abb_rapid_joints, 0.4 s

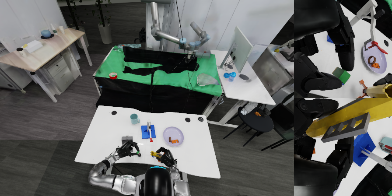R joints 14 -13 17 -37 -25 34 12, 225 -29 148, 5 90 -44, 99 -1 11, 27, tips -9 67 131, -8 103 129, -48 45 62. L joints -19 87 -55 -18 -45 -18 7, 220 121 202, -25 -80 -55, -92 37 -13, 17, tips 6 -77 129, 8 -97 128, -40 -46 63. Camera -86 56 1163, 66 2 -75, 5 -100 2
T_ROB_R: MoveAbsJ [14.3,-13.1,17.3,-37.2,-24.9,33.6,11.8], vmax, fine, tool0;
T_ROB_R: g_MoveTo 26.6;
T_ROB_R: Set_thumb [-9.5,66.8,131.1];
T_ROB_R: Set_index [-8.0,103.3,128.9];
T_ROB_R: Set_middle [-47.7,45.5,62.4];
T_ROB_L: MoveAbsJ [-19.5,87.4,-54.7,-18.1,-44.7,-17.8,6.7], vmax, fine, tool0;
T_ROB_L: g_MoveTo 16.6;
T_ROB_L: Set_thumb [5.8,-77.0,129.4];
T_ROB_L: Set_index [7.5,-97.2,128.4];
T_ROB_L: Set_middle [-40.1,-46.3,63.0];

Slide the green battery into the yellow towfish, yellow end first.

T_ROB_R: MoveAbsJ [15.3,-13.1,18.2,-37.4,-24.3,31.9,11.9], vmax, fine, tool0;
T_ROB_R: g_MoveTo 0.0;
T_ROB_R: Set_thumb [-9.5,67.0,131.0];
T_ROB_R: Set_index [-8.1,103.6,129.0];
T_ROB_L: MoveAbsJ [-19.3,90.3,-53.6,-34.4,-64.3,-11.1,14.5], vmax, fine, tool0;
T_ROB_L: g_MoveTo 0.0;
T_ROB_L: Set_index [7.5,-97.4,128.5];
